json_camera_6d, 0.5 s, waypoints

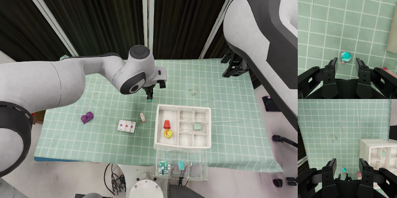R 252 -106 514, -1 38 93, -8 92 -38, 46. L 9 -30 828, 12 39 91, 6 91 -40, 37. Camera 842, 1 -38 -93
{"right": {"position": [0.252, -0.106, 0.514], "rotation": [0.997, 0.075, -0.019, -0.077, 0.922, -0.379], "gripper": 0.046}, "left": {"position": [0.009, -0.030, 0.828], "rotation": [0.991, -0.106, -0.085, 0.063, 0.914, -0.401], "gripper": 0.037}}

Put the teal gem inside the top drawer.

{"right": {"position": [0.252, -0.106, 0.514], "rotation": [0.997, 0.075, -0.019, -0.077, 0.922, -0.379], "gripper": 0.046}, "left": {"position": [0.008, -0.025, 0.845], "rotation": [0.992, -0.074, -0.099, 0.028, 0.914, -0.405], "gripper": 0.037}}
